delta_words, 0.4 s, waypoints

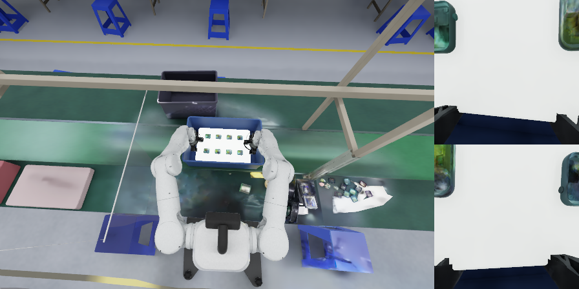R 243 1193 542, -16 97 20, 5 -19 98, 78. L -150 1193 566, 18 96 19, -5 20 -98, 78. Camera 1267, 0 91 42, 100 0 0

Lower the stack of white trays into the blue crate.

R left 21 down 26 away 3 tipaway 1 ccw 1 tipleft 1 open 1 L right 24 down 24 near 2 cw 2 tipright 1 open 1
